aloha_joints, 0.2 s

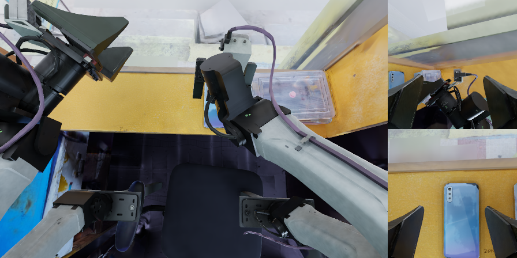R joints 36 87 47 0 25 27, 350 -66 103, 81 7 -59, 0 -99 -11, 86. L joints -1 61 36 23 30 -72, 343 129 285, 86 -51 -4, -11 -27 96, 86. Camera 108 -19 578, 22 3 -97, 4 -100 -2
[-0.015, 1.072, 0.622, 0.405, 0.522, -1.258, 0.99, 0.620, 1.513, 0.819, -0.006, 0.430, 0.476, 0.99]

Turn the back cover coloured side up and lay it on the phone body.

done
